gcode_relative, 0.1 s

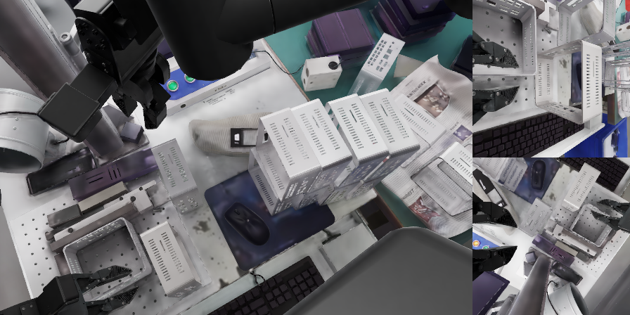R 480 51 314, 14 13 -98, 85 50 18, 33. L 297 226 42, -1 -71 -71, -100 0 0, 34. Camera 157 50 811, 33 -19 -93, -49 -87 0

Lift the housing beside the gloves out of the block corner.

T1 G91 G1 X0.0 Y0.0 Z0.0 A0.0 B0.0 C0.0 S34.1
T2 G91 G1 X-0.4 Y-2.6 Z-3.3 A0.0 B0.0 C0.0 S30.1
